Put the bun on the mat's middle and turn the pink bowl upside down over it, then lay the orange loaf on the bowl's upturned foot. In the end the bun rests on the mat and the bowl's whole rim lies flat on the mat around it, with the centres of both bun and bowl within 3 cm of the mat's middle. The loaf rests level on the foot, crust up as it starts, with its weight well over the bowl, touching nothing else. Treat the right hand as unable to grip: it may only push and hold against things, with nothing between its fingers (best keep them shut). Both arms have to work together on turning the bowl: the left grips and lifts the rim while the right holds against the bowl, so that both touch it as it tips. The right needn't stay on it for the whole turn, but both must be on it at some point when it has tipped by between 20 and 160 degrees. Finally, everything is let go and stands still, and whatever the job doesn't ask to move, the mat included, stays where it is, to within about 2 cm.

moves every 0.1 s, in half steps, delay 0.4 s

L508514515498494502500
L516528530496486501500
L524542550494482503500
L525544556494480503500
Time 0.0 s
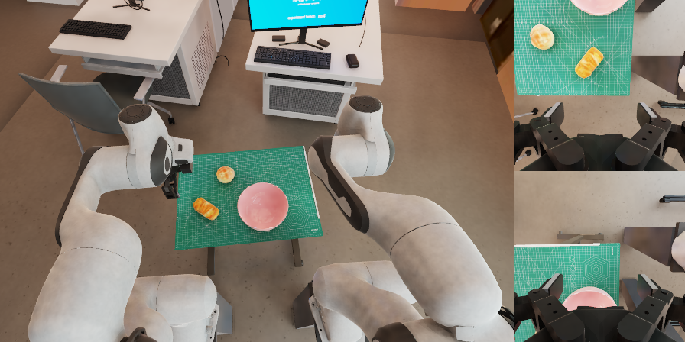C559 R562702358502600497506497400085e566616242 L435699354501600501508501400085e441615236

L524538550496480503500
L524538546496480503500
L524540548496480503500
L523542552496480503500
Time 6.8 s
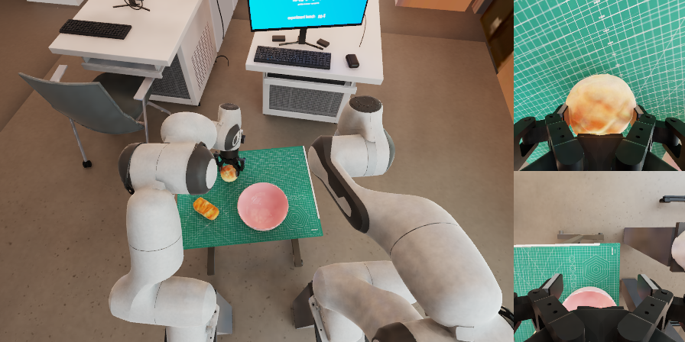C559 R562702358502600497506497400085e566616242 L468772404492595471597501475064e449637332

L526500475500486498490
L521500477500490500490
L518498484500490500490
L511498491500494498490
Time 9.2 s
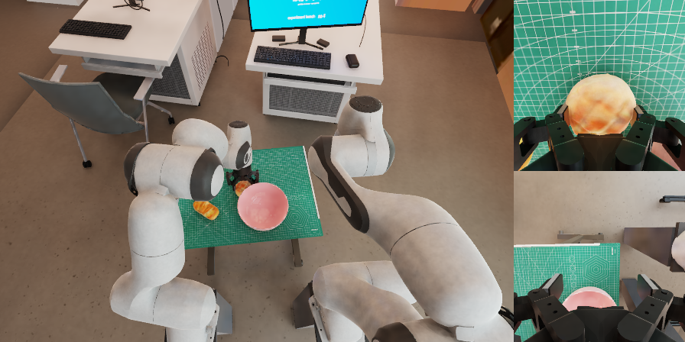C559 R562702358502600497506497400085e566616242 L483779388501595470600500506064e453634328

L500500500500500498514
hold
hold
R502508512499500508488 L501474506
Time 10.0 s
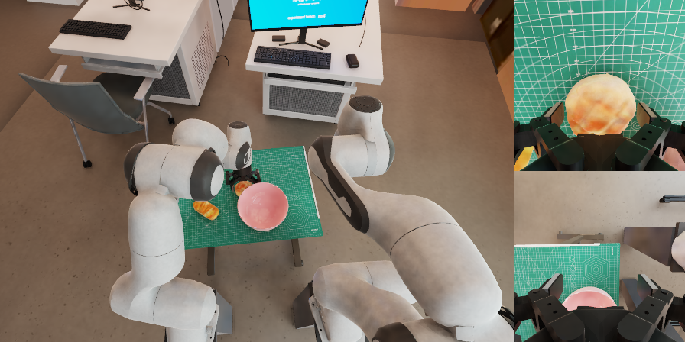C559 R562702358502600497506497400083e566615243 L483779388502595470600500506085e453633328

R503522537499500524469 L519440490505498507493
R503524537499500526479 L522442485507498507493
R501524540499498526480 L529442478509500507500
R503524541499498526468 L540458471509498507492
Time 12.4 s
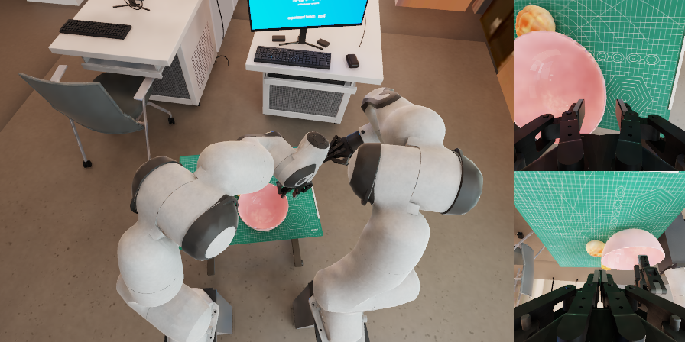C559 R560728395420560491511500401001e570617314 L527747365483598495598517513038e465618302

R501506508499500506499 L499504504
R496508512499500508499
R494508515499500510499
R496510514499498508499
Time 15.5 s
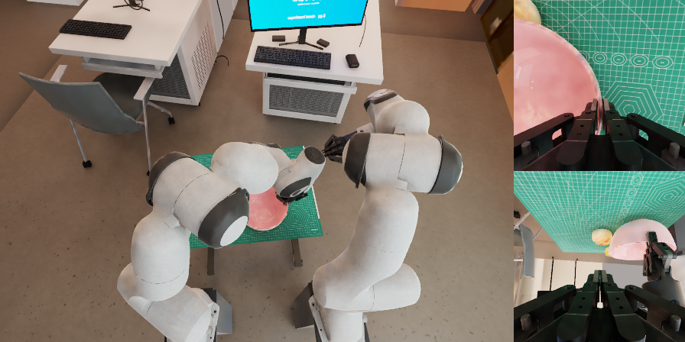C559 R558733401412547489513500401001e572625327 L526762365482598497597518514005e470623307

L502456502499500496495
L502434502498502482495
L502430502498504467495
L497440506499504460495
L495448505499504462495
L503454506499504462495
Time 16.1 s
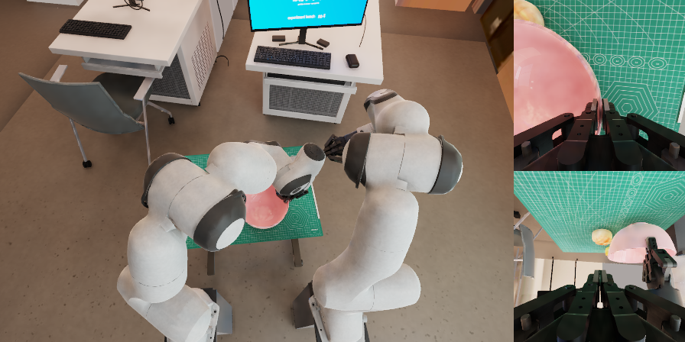C559 R558733401412547489513500401001e572625327 L527757366485599497598515514005e467621305

L503454506499504462495
L496458512499506460495
L496460514499506460495
L494464515499504460495
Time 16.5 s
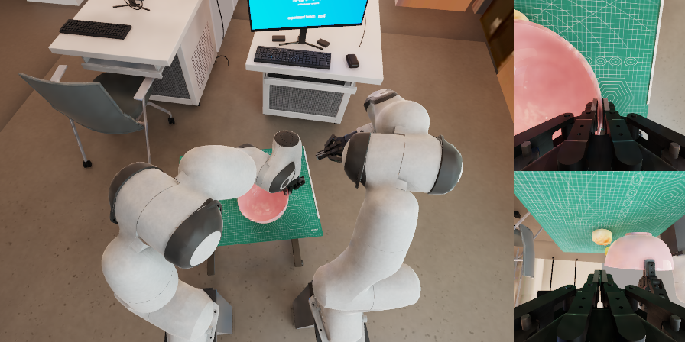C559 R558733401412547489513500401001e572625327 L527744368512599498599488511005e458614296

L494468513499504460495
L490470517501504460495
L487474518501504460495
L485478520499506460495
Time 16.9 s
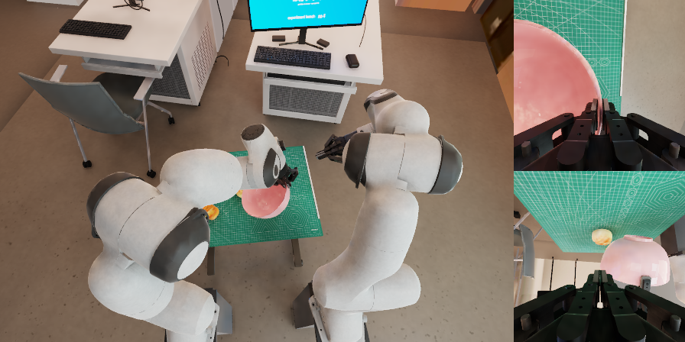C559 R558733401412547489513500401001e572625327 L526735371539592497592461508005e453611290

L487482520499506460495
L485486524501504460495
L483490522501504460495
L481494518501504460495
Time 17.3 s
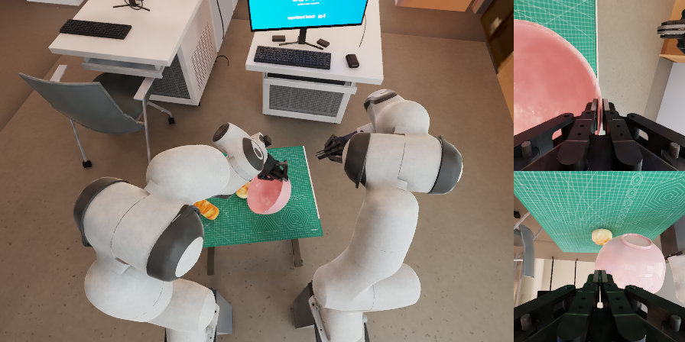C559 R558733401412547489513500401001e572625327 L523729374563577496578437505005e450611290

L479496521499504460495
R491508479 L479500521499504460495
R482516457 L477502519501504460495
R474524440 L478504517503502466495
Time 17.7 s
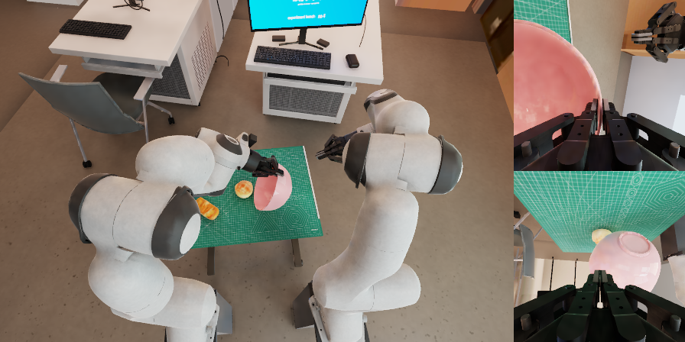C559 R558733401412547489513500401001e572625327 L519727378582556493557418503005e447612296

R472526440 L482504512502502472495
R471526444 L488502511499504474495
R482516467 L493500509500502484495
R480516481 L489504509500500486495
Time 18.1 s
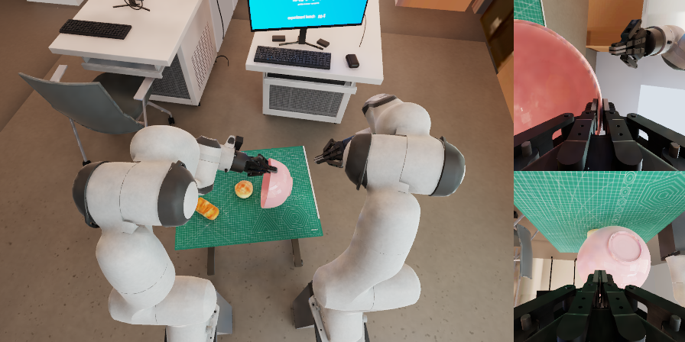C559 R556735395412547488513499401001e572623325 L514727381594532491532405501005e443617308

R475520489 L491500505502502484495
R468528480 L489502505501502480495
R474524484 L487510508500500484495
R485514492 L493502505502502488495
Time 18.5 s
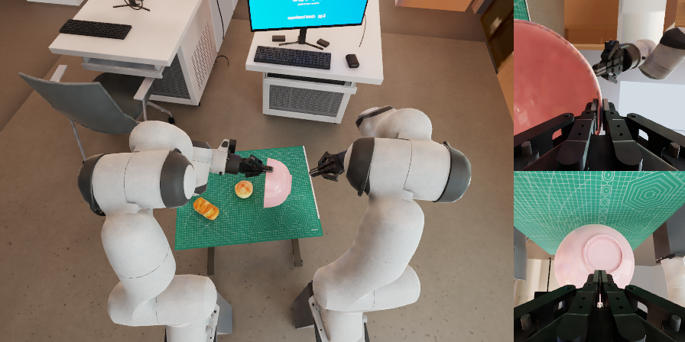C559 R551739385412547488513500401001e570620320 L511729383598517489517402501005e440623317

R492506497 L499494504
R492508499 L497498504501500496495
R490508501 L496500501499500494495
R488510498 L494500501499500492495
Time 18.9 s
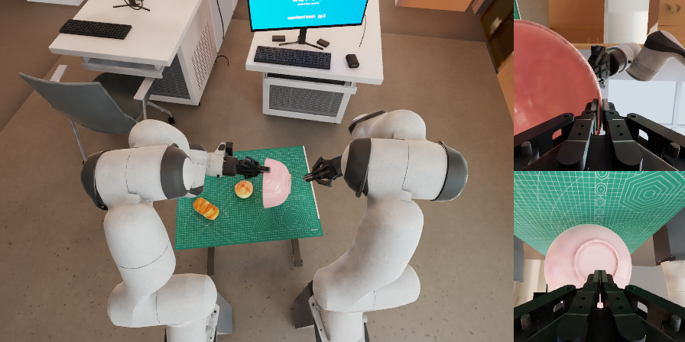C559 R546744381413547488513499401001e569620320 L508730383599506488507400501005e438627323

R488512498 L496502503501500492495
R488512500 L496500503501500494495
R488514502 L496498503501502494495
R492510503 L497498504
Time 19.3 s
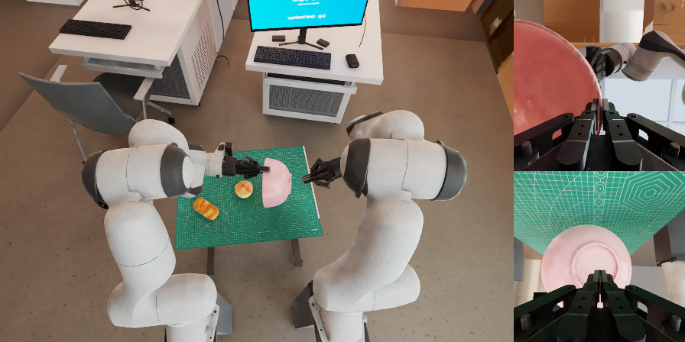C559 R544745381412547488513500401001e569620320 L508730383599503488503400501005e437628324

R498506502
hold
hold
hold
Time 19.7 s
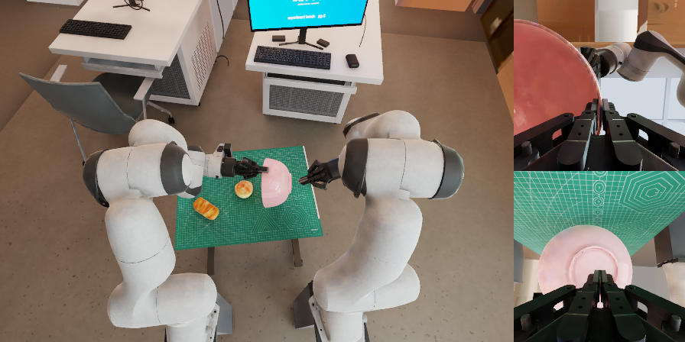C559 R541747380413547488513500401001e568621321 L507730384599500487500400500005e436630326

hold
hold
hold
hold
hold
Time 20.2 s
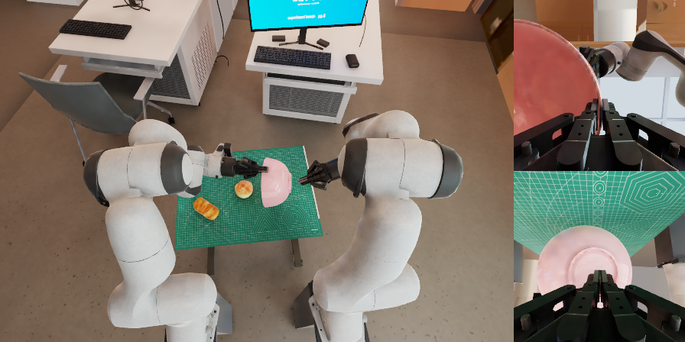C559 R541747380412547489513500401001e568621321 L507730384599499487499400500005e436631327

hold
R488502502 L496506499499498496495
R475504505 L492512501499498494495
R465510505 L486520500499500492495
R467514504 L486518502499502492495
R479510503 L490510501
R484506502 L490508501499500496495
R486502502 L490506499499500496495
R484504502 L488508500499500494495
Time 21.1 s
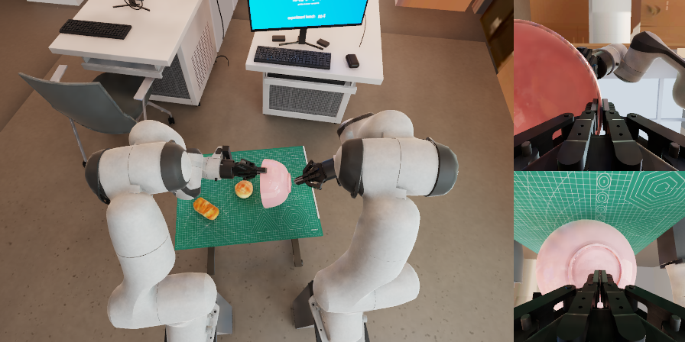C559 R536748381412547489513500401001e566621322 L505733384599494488495400501005e434634329

R486504502 L488508500501502494495
R488504502 L488506500501502494495
R488502502 L488506500499502494495
R488500500 L488506498
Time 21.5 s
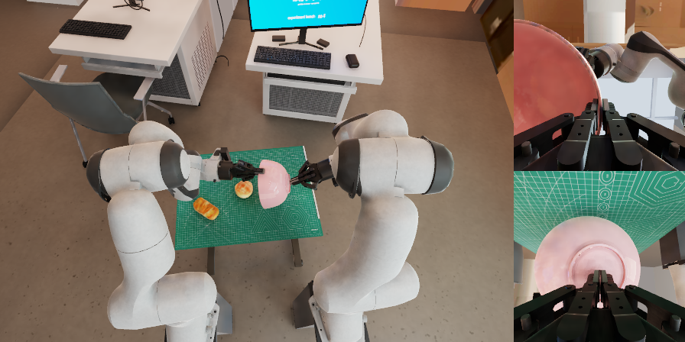C559 R533749382412547489513500401001e565622323 L503734384599490488490400502005e433637332

R492500501 L494504497
hold
hold
hold
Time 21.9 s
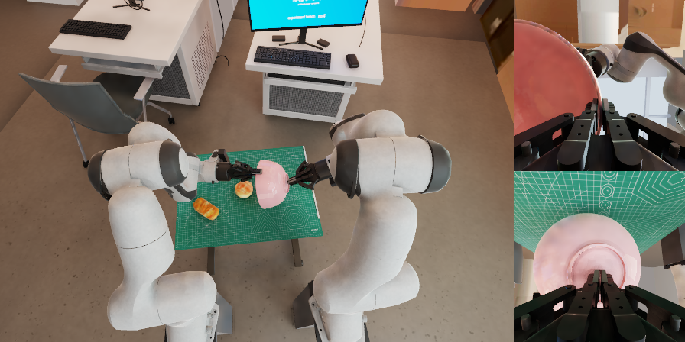C559 R530750382412547489513500401001e564622323 L501735385598486488486401502005e431640335

hold
hold
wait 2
L500502498500500500529
L500502498500500500529
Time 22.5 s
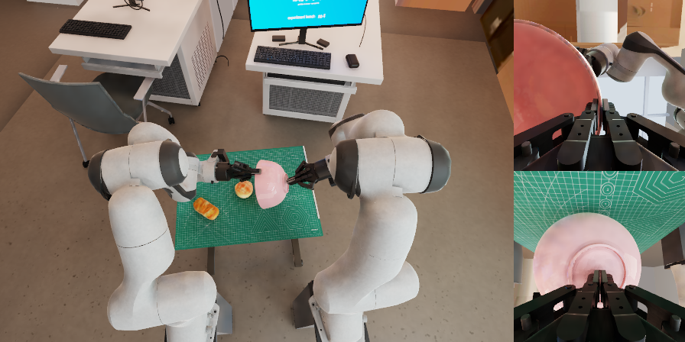C559 R530750382412547489513500401001e564622323 L500735385598485488486401502005e431641335

L500502500500500498526
L497498506500498498516
L497498506500498498507
hold
hold
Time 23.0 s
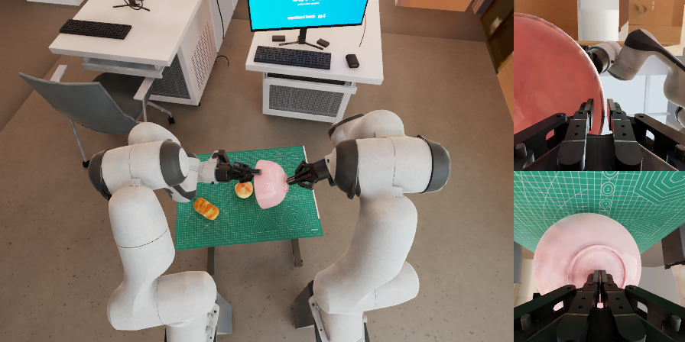C559 R530750382412547489513500401001e564622323 L501736384598486487486401502022e431641335

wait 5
R502498498 L490498503501500508526
R504498499 L479496503502500514526
R498496500 L467490502503500523540
R492496501 L462488499502500527534
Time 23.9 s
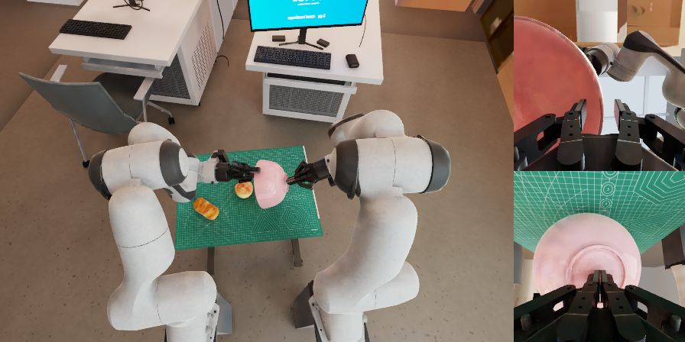C559 R530750382412547489513500401001e564622323 L500736385598485488485401502034e431641335

R482494502 L466494499502500527528
R479494503 L472494500501502522519
R475494503 L484500498500502514510
R475494503 L490502499501500508500
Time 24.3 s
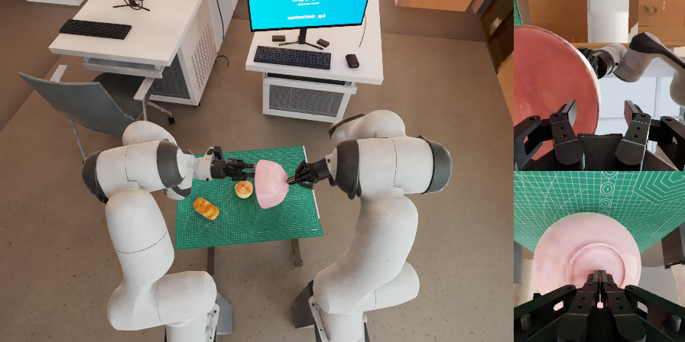C559 R530749382412547489513500401001e564622323 L496735386599496488496400500061e431636331

R475494503 L496502497
R477496505
R477496505 L494506499499502504500
R477498505 L486514500501502508500
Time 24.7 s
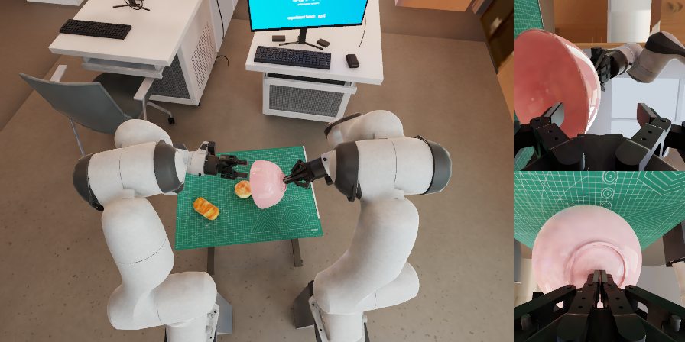C559 R525748382412547488513500401001e563621321 L490734386599510488509400499085e432630325

R483496504 L473524502502500512500
R492496503 L467532504502500514500
R516486504 L463542503500500514500
R536476505 L461548505500502514500
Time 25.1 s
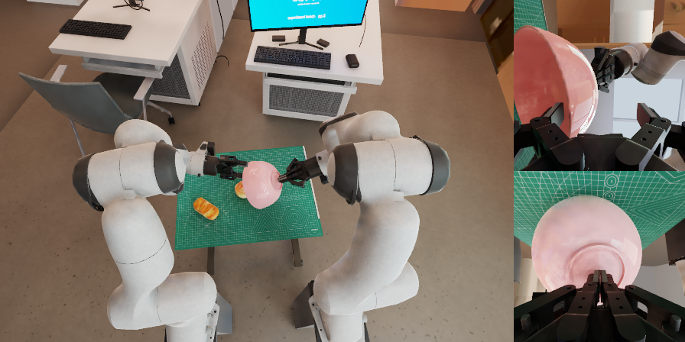C559 R521746383412547488513500401001e562620320 L489735386599512488512401499085e432630325

R558466504 L465550505503502510500
R564462505 L471544504503502508500
R554470505 L477534503501500506500
R552472505 L479534503
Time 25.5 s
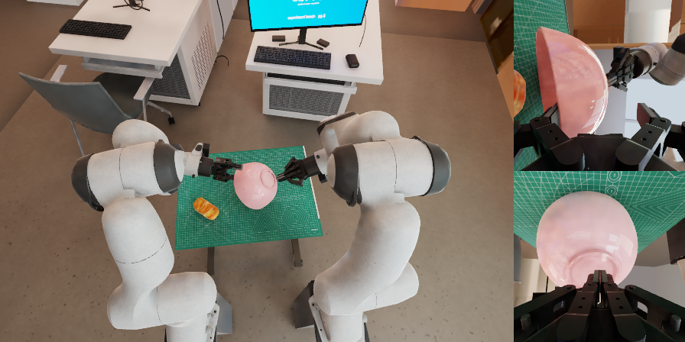C559 R521745384413547489513500401001e562619319 L483742387597522488522402498085e431630326

R556472501 L479538503499500504500
R550474501 L482536502
R540478501 L482534502
R528486502 L481536504
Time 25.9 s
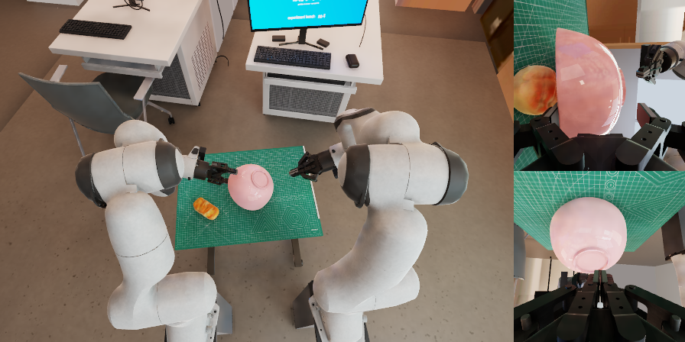C559 R533737385412547489512500401001e566617315 L477751388595527488527404497085e430634329

R518492502 L479540503
R508496501 L481538504
L483522504
L485516504
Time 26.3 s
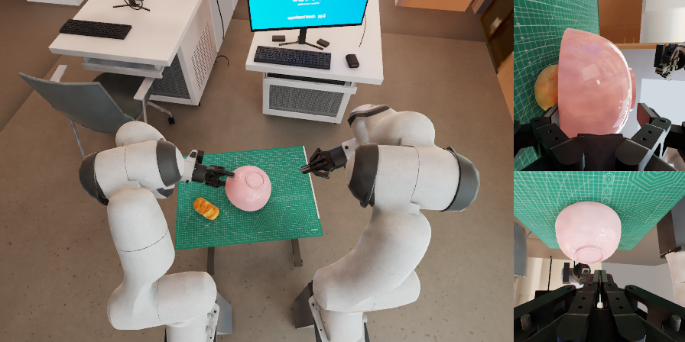C559 R542733385412547489512500401001e569616313 L473759388595529488529404497085e429639333

L484514502
L480514501
L478510501500502502500
L479508503501502504500
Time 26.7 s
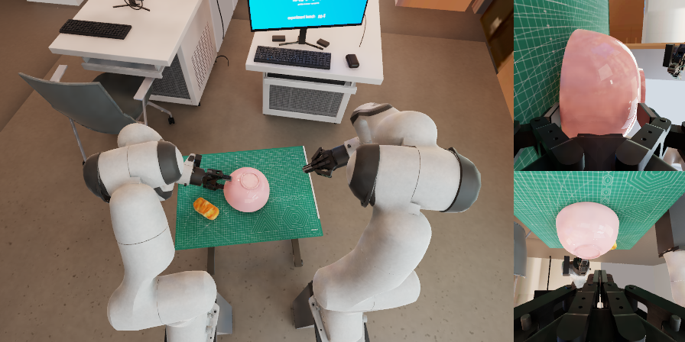C559 R544732385412547489513500401001e570616313 L470766388595529488529404497085e426644337

L483506504501500506500
L486506502501500506500
L488502498
L488500500
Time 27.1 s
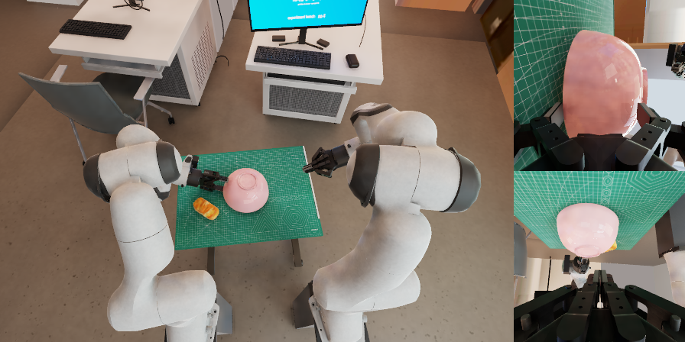C559 R544732385413547489513500401001e569616313 L466768389595530488530405497085e425646338

L486500500
L484500502500500502500
L486500500
L494500501
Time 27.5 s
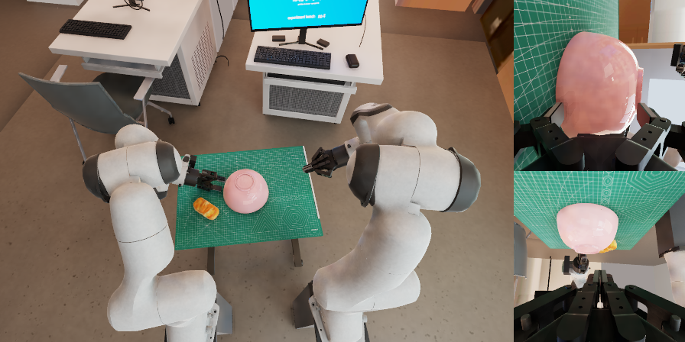C559 R544732385412547489513500401001e569616313 L463769389594533488533406496085e425646338

hold
hold
hold
hold
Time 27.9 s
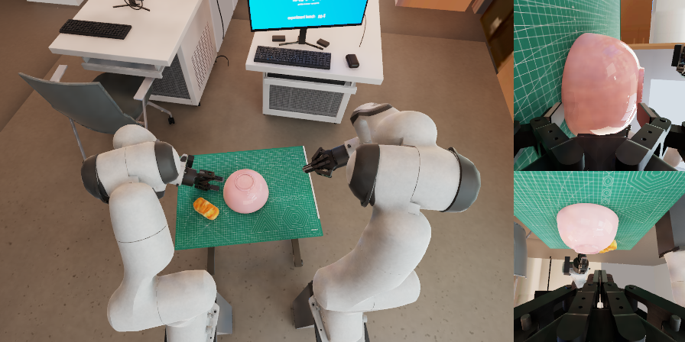C559 R544732385412547489513500401001e569616313 L461769389594534489533406496085e424646337

L492494501495500507500
L486490500490498515500
L480480501487494524500
L478476499484490528500
L480476495484488530500
L483474494484488530500
L487472488484486532500
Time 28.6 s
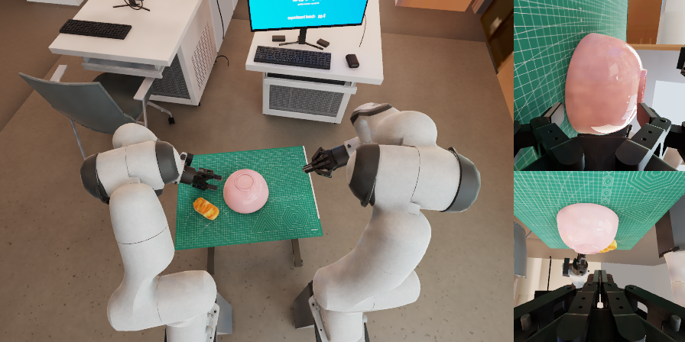C559 R544732385412547489513500401001e569616313 L458768390591540488540408502085e426643336

L492470485484486532500
L493474477486484530500
L491480475486484530500
L488486468488482531500
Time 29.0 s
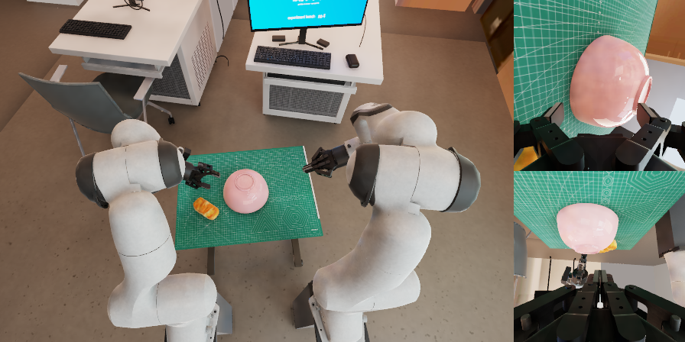C559 R544732385412547489513500401001e569616313 L454763390581557490558420517085e431633328

L488488468488482531500
L487492464490480529500
L485494462490480529500
L485494462490480529500
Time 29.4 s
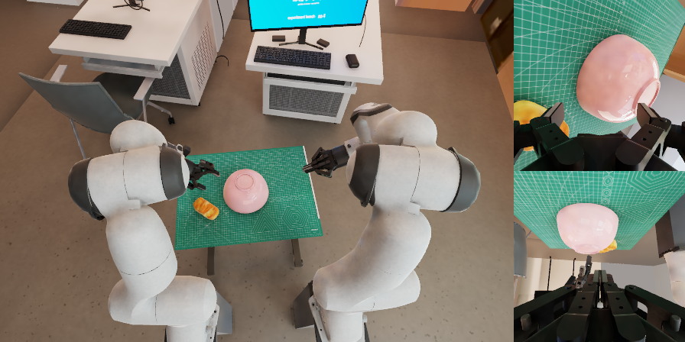C559 R544732385412547489513500401001e569616313 L452758386568573491571438533085e437623317

L487492462490480531500
L484494466494478529500
L485494464494478529500
L485496464496478530495
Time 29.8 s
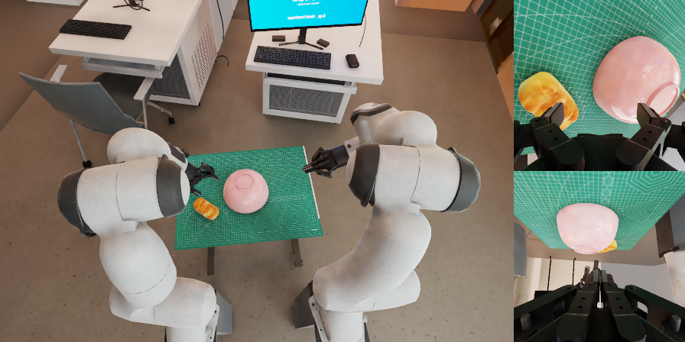C559 R544732385412547489513500401001e569616313 L450757379552585494576457548085e439616306

L486496468496478530495
L492498481498486518500
L492504483498486518500
L489510488499482522500
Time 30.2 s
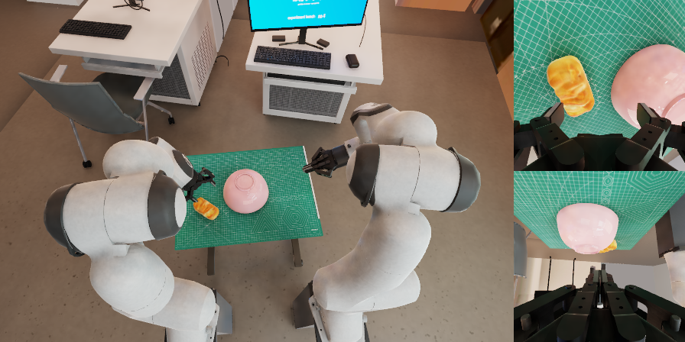C559 R544732385412547489513500401001e569616313 L447756372534594496574476563084e440612296

L496508485502488518500
L501508490502490512500
L495508495502488512500
L497514496500488516500
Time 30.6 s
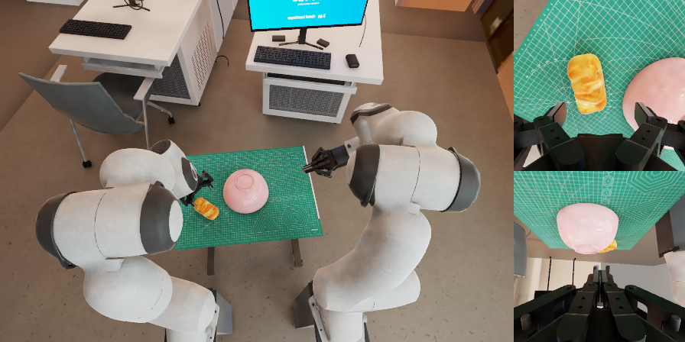C559 R544732385412547489513500401001e569616313 L444756369519598497568489572080e440610291

L499512496500490512500
L498512500501492510500
L498512500503492510500
L500510498501494508500
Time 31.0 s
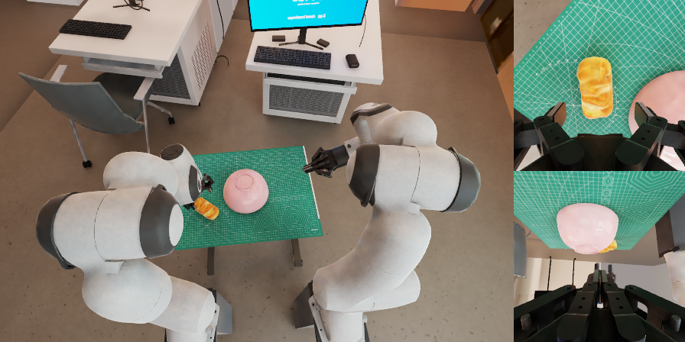C559 R544732385412547489513500401001e569616313 L444758367508600499562496578080e440610290

L502504500
hold
hold
hold
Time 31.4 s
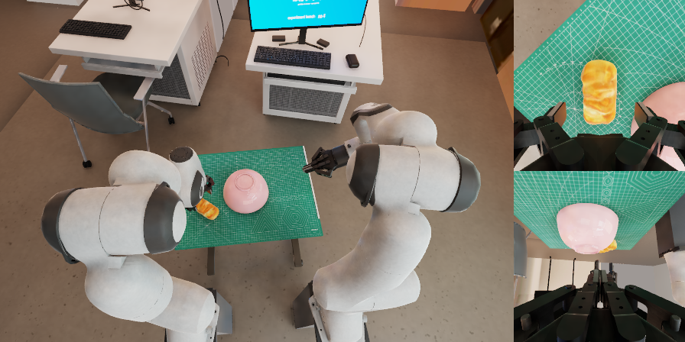C559 R544732385412547489513500401001e569616313 L444760366501600499558500582080e441611292

hold
L501526496
L501550494500502500500
L503562496
L504550501
L503532504
